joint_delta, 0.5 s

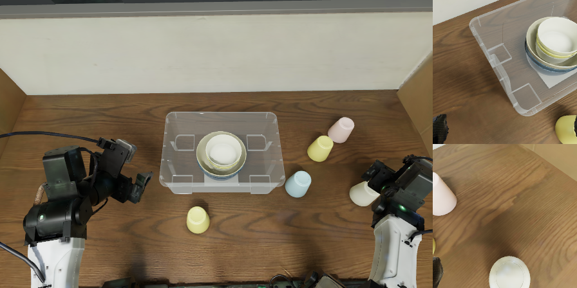R joints -39 70 46 -12 1 0, 287 -493 196, 61 -52 -59, -65 -76 0, 92. L joints 8 60 67 -53 29 27, 290 214 287, 67 -38 -64, -49 -87 0, 93. Camera 21 20 883, 49 -2 -87, -3 -100 1

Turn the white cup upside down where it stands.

done
